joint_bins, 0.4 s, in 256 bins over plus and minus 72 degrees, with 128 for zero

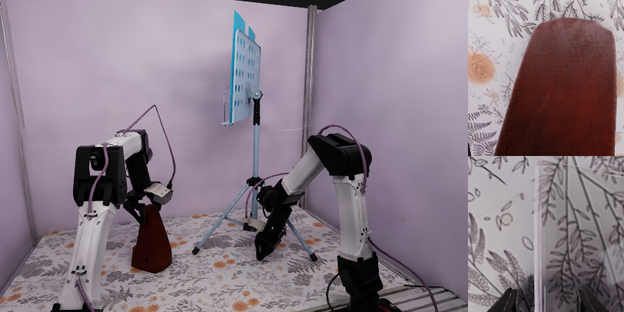R joints 14 101 53 -24 -11 -29, 338 -194 17, 25 25 -93, 69 -72 0, 27. L joints -16 129 133 -88 9 113, 427 153 171, 5 -19 -98, -76 63 -16, 77. Camera -486 170 531, 93 -30 -20, -31 -95 0

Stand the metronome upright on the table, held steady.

128 128 127 129 128 128 14 128 128 128 128 128 128 151
